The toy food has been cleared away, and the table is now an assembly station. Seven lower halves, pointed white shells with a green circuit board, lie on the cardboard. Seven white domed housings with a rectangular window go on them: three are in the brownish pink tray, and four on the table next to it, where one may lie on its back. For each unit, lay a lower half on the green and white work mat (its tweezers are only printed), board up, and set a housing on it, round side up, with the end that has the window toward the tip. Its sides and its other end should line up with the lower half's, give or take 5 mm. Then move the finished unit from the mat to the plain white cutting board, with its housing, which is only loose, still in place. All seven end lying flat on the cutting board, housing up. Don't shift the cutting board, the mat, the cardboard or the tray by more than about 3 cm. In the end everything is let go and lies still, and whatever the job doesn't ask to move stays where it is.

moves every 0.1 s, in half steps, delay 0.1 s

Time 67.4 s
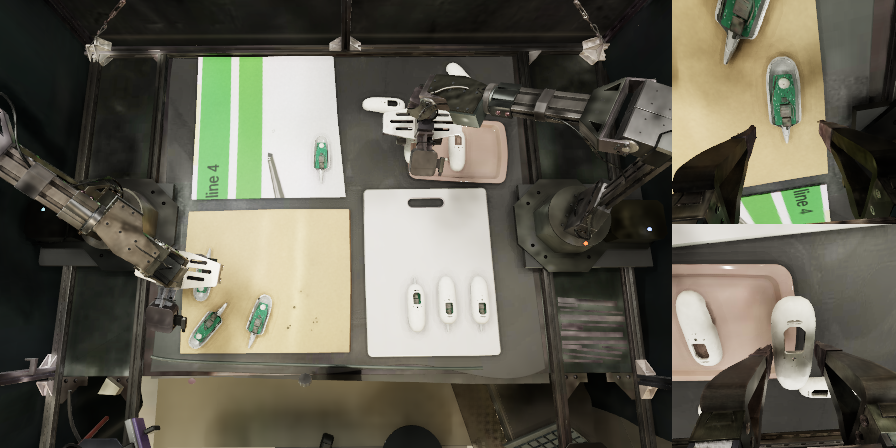C577 R537732346500600497400501502036 L428732276499600498401499511056

R334484487500494504500
R338484487500494504500
R376484490500496504500
R409482492
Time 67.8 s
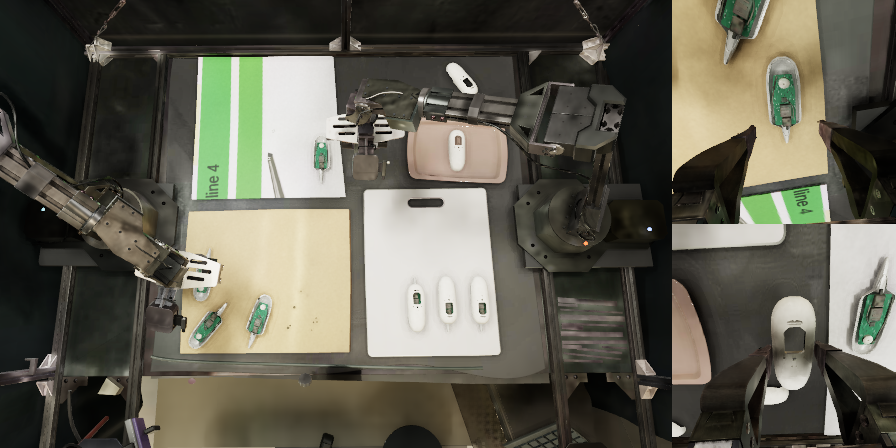C577 R511732344501600497400501498036 L428732276499600498401499511056

R447482496
R472482501
R486482501
R487482502502500505500
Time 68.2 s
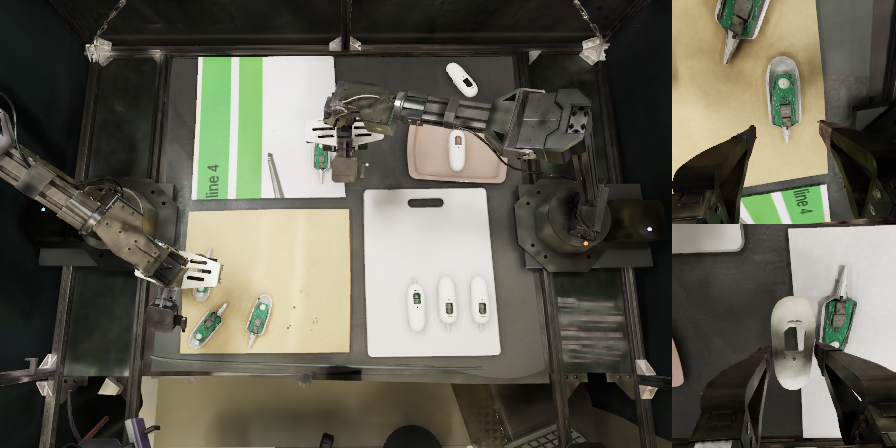C577 R503732343501600497400501497036 L428732276499600498401499511056

R488484501
R488482501502500505500
R490484501
R493490501
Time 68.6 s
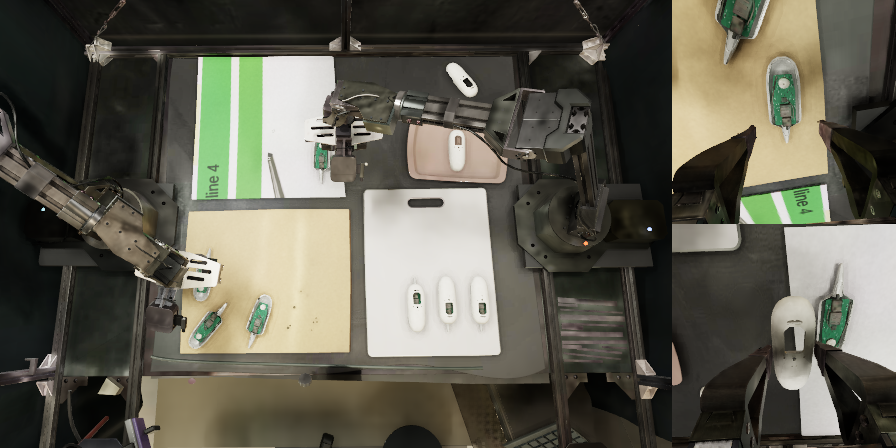C577 R502731343500600497400500498036 L428732276499600498401499511056

R496492498
R498494499
R498494499
R500494500
R500496500
R500496500
hold
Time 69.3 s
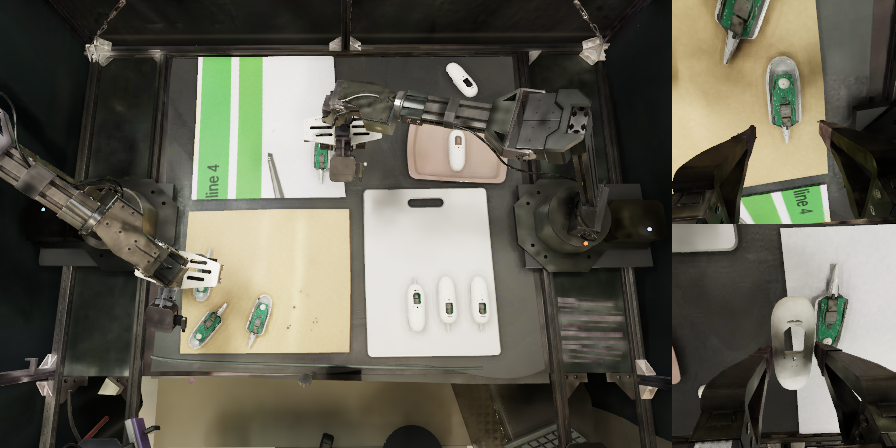C577 R502730343500600497400500497036 L428732276499600498401499511056

hold
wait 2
R489502499
R480506498
R457518499
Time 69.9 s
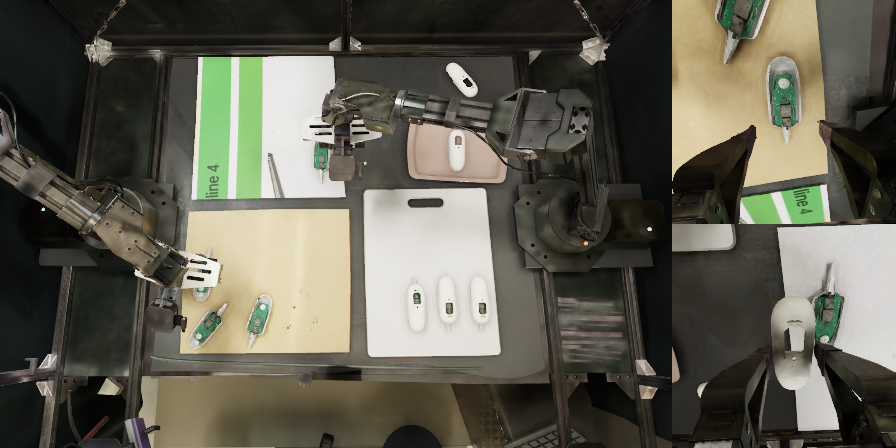C577 R501729343498600498400498498036 L428732276499600498401499511056

R440534497
R446544495
R460550499
R479538500
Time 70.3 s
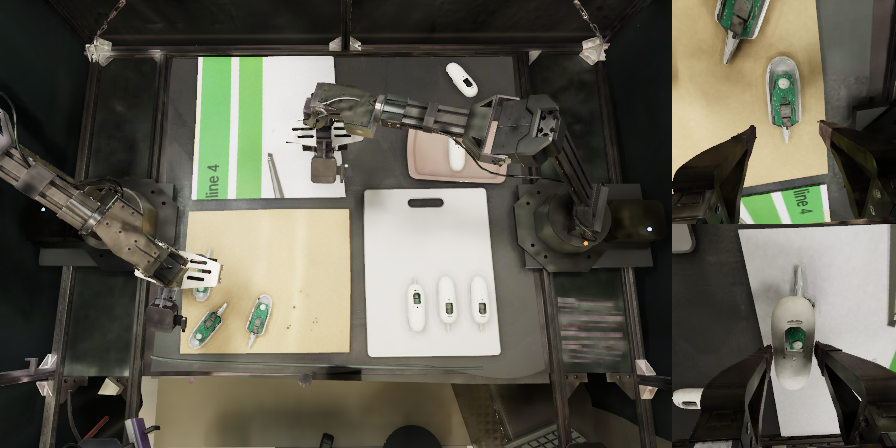C577 R492733343498600498400498497036 L428732276499600498401499511056

R492524502
R497514501
R499514502
R500524500
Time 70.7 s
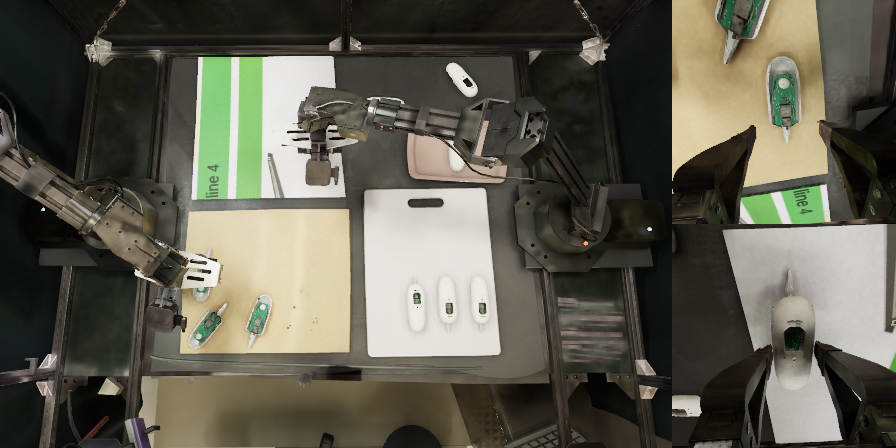C577 R490735343498600498400498497036 L428732276499600498401499511056

R500534500
R502534501
R505534498
R507526499
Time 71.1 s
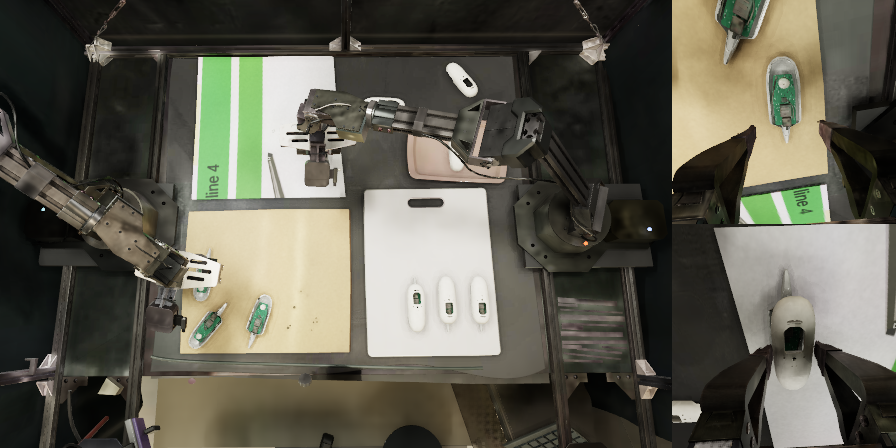C577 R489738343497600498400497497036 L428732276499600498401499511056

R508520498
R507518499
R507518499
R508516498
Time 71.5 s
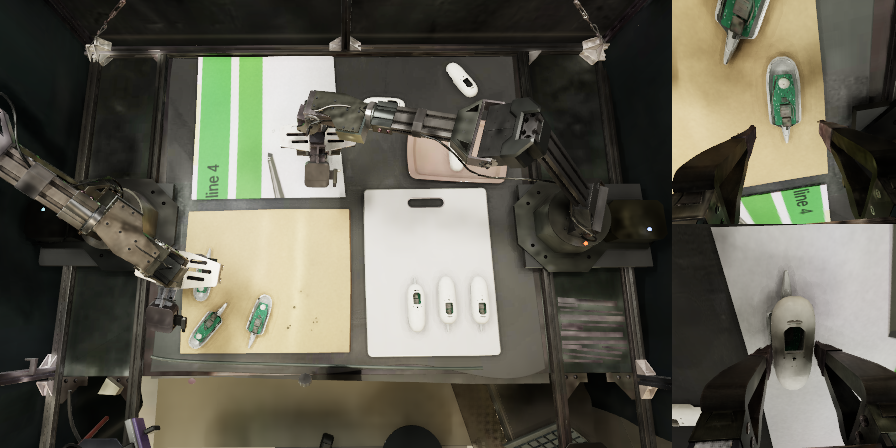C577 R489739343498600498400498497036 L428732276499600498401499511056

R508514498
R507512499
R505508498
R504506500
